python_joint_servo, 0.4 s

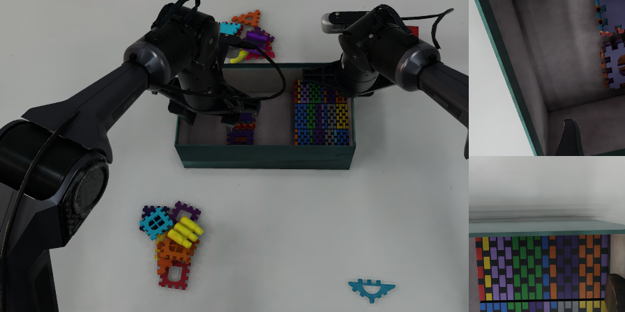R joints 30 130 -101 -13 54 38, 448 -91 77, 24 -1 -97, -1 -100 0, 2. L joints -25 120 -91 0 65 -10, 375 137 113, -1 1 -100, -25 -97 0, 57. Camera -12 24 856, 40 9 -91, 3 -100 -8
right.servo_j([0.523, 2.270, -1.769, -0.233, 0.936, 0.658])
right.gripper.move(0.002)
left.servo_j([-0.431, 2.087, -1.586, 0.005, 1.136, -0.179])
left.gripper.move(0.057)

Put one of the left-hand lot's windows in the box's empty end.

right.gripper.move(0.000)
left.servo_j([-0.358, 1.673, -0.955, 0.020, 0.919, 0.357])
left.gripper.move(0.062)
